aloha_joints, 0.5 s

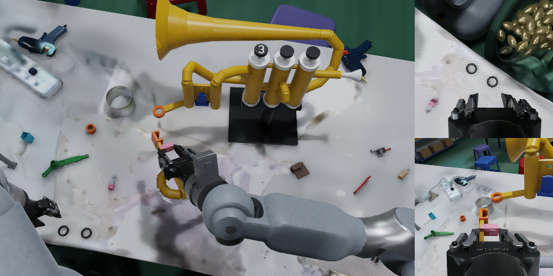R joints -13 78 -55 112 94 -19 62, 411 230 235, 56 60 -57, 58 -78 -24, 35. L joints 116 56 16 -114 12 -8 -20, 200 503 95, 2 -7 -100, -62 78 -6, 46. Camera 95 58 1046, 41 9 -91, 21 -98 0
[2.023, 0.972, 0.272, -1.998, 0.209, -0.136, -0.349, 0.45, -0.231, 1.360, -0.952, 1.959, 1.644, -0.323, 1.081, 0.34]

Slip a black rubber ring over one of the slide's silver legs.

[2.066, 0.983, 0.222, -2.002, 0.166, -0.096, -0.280, 0.45, -0.231, 1.360, -0.952, 1.959, 1.644, -0.323, 1.081, 0.00]
